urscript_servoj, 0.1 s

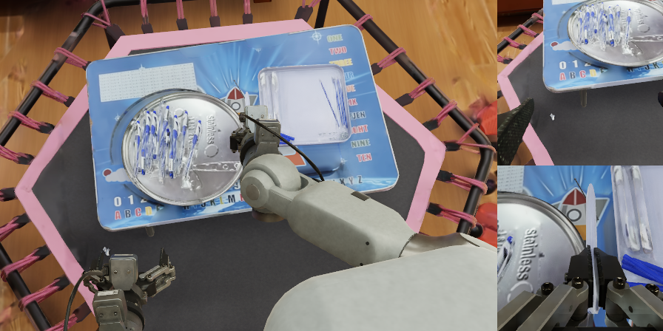R joints -31 81 -26 61 67 -11 47, 648 -41 51, 70 -5 -71, -15 -99 -7, 6. L joints 92 -69 -24 -114 -18 25 -5, 410 217 128, 78 -10 -61, -13 -99 0, 100. Camera 22 93 1262, 41 -9 -91, -21 -98 0
servoj([-0.5338, 1.4075, -0.4558, 1.0697, 1.1644, -0.1927, 0.8196]) # right
rq_move(239) # right
servoj([1.6046, -1.2122, -0.4181, -1.9829, -0.3061, 0.4406, -0.0894]) # left
rq_move(0) # left

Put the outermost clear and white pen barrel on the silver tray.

servoj([-0.5348, 1.4478, -0.4937, 1.0570, 1.1718, -0.1568, 0.8467]) # right
rq_move(255) # right
